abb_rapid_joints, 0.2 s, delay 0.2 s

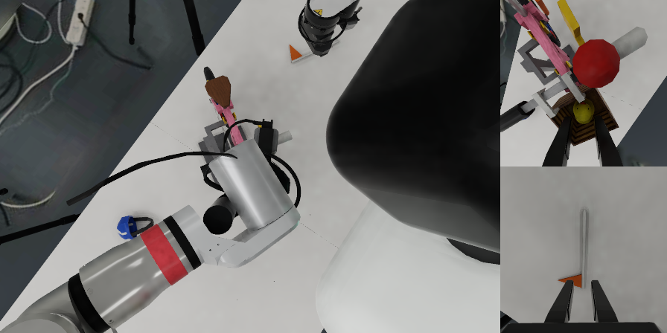R joints 102 -156 -58 -70 64 -25 -137, 321 -408 66, 0 0 -100, -87 49 0, 24. L joints -103 54 -87 -138 -110 -69 -142, 220 40 289, 14 -28 -95, -88 -47 1, 30. Camera 187 109 928, 9 -13 -99, -82 -57 0
T_ROB_R: MoveAbsJ [101.9,-155.8,-58.2,-70.1,63.8,-24.9,-137.4], vmax, fine, tool0;
T_ROB_R: g_MoveTo 24.4;
T_ROB_L: MoveAbsJ [-102.6,54.2,-86.8,-137.9,-110.0,-68.8,-142.0], vmax, fine, tool0;
T_ROB_L: g_MoveTo 29.6;

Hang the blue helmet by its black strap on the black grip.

T_ROB_R: MoveAbsJ [102.0,-155.7,-58.3,-70.0,63.8,-24.9,-137.6], vmax, fine, tool0;
T_ROB_R: g_MoveTo 22.9;
T_ROB_L: MoveAbsJ [-103.8,72.5,-86.9,-139.6,-100.6,-66.5,-114.3], vmax, fine, tool0;
T_ROB_L: g_MoveTo 28.7;
